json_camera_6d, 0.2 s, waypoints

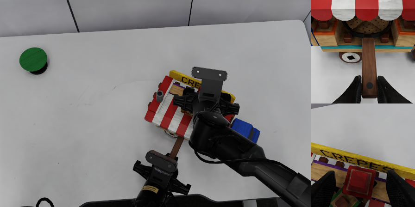R 119 -25 792, 11 -35 93, 99 16 -5, 56. L 40 147 850, 35 -45 82, 91 39 -17, 17. Camera 940, 0 -40 -92
{"right": {"position": [0.119, -0.025, 0.792], "rotation": [0.130, -0.922, -0.364, 0.986, 0.159, -0.051], "gripper": 0.056}, "left": {"position": [0.040, 0.147, 0.850], "rotation": [0.237, -0.803, -0.547, 0.906, 0.387, -0.175], "gripper": 0.017}}

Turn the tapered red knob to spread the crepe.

{"right": {"position": [0.115, -0.012, 0.763], "rotation": [0.126, -0.924, -0.361, 0.985, 0.158, -0.061], "gripper": 0.057}, "left": {"position": [0.035, 0.152, 0.849], "rotation": [0.233, -0.784, -0.575, 0.899, 0.399, -0.180], "gripper": 0.000}}
